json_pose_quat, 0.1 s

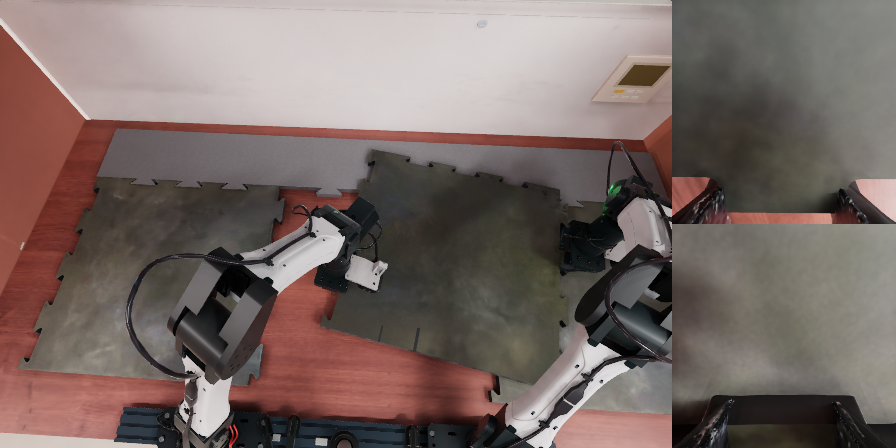R 381 -479 32, -1 1 -100, -98 21 1, 44. L 310 37 34, 0 1 -100, -98 21 0, 43. Camera 43 17 832, 45 3 -89, 6 -100 -1
{"right": {"position": [0.381, -0.479, 0.032], "rotation": [0.001, -0.627, 0.779, 0.008], "gripper": 0.044}, "left": {"position": [0.310, 0.037, 0.034], "rotation": [0.003, -0.627, 0.779, 0.002], "gripper": 0.043}}

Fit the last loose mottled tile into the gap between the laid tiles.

{"right": {"position": [0.383, -0.480, 0.044], "rotation": [0.010, -0.631, 0.776, -0.004], "gripper": 0.000}, "left": {"position": [0.310, 0.036, 0.045], "rotation": [0.011, -0.628, 0.778, -0.005], "gripper": 0.000}}
